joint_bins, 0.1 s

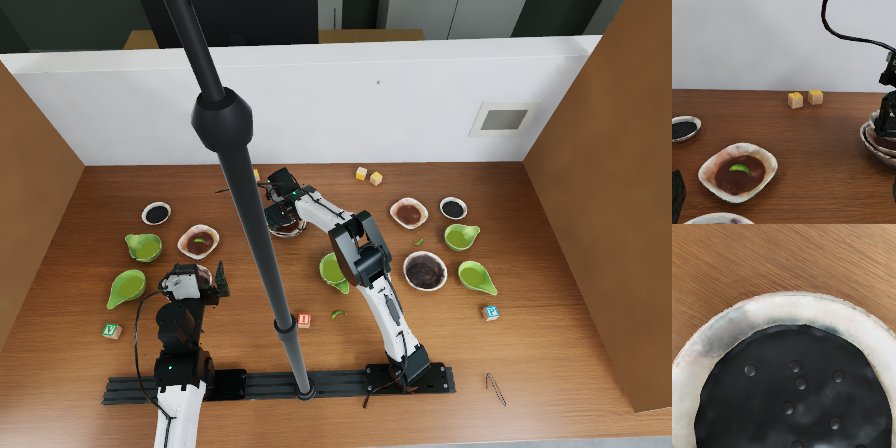R joints 34 135 107 -31 2 3, 484 72 72, 46 27 -85, 51 -86 0, 89. L joints 2 0 1 -5 1 -1, 242 255 191, 100 3 -8, 3 -100 2, 101. Camera -175 -49 995, 55 -4 -83, -4 -100 2

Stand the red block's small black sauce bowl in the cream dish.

128 128 128 128 128 128 193 128 128 128 128 128 128 255
